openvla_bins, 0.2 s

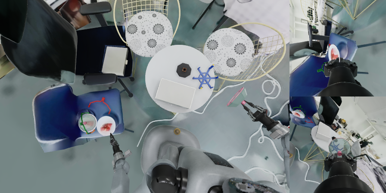R 594 38 944, -47 -66 59, 40 -75 -52, 24. L -272 302 1270, -42 -63 66, 30 59 75, 5. Camera 1141, 0 -12 -99

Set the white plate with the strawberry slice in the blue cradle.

128 128 128 128 128 128 0 135 111 121 128 128 147 0
